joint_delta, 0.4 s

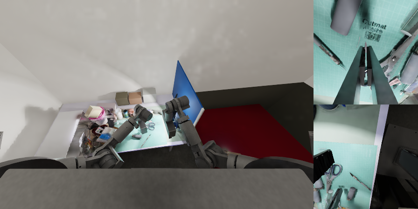R joints 127 -111 -93 -72 -27 115 100, 425 -90 153, 2 -7 -100, -98 -22 0, 96. L joints 53 115 -79 -52 18 98 -154, 490 120 46, 0 0 -100, 92 40 0, 2. Torso joints 153. Base. Camera 62 -1 898, 64 0 -77, 0 -100 0

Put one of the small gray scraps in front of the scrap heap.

L500498503500498500498498 B500500500
